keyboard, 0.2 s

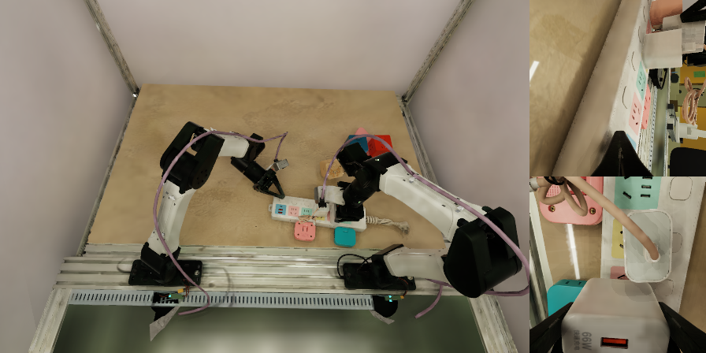R 235 753 323, -19 98 -4, 7 5 100, 52. L 73 799 400, 77 36 -53, 19 -91 -36, 0. Camera 838, 2 86 51, 100 -2 0

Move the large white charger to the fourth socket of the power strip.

R> x40
